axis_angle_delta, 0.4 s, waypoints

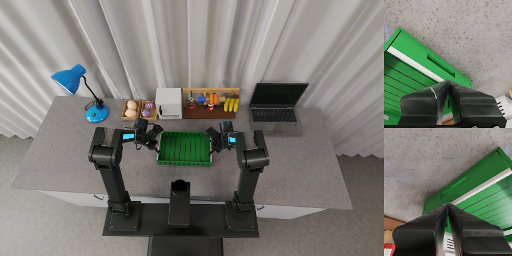R 342 -170 76, 27 25 -93, -68 74 1, 0. L 357 164 77, 25 -27 -93, 74 68 0, 0. Camera -133 -39 1094, 50 0 -86, 0 -100 0

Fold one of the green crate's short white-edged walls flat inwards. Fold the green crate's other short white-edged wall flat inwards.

right position: 0.1 2.1 -1.8; rotation: 0.09 -0.96 -0.28 0.4
left position: -0.1 -2.2 -1.7; rotation: 0.34 -0.51 0.79 0.5
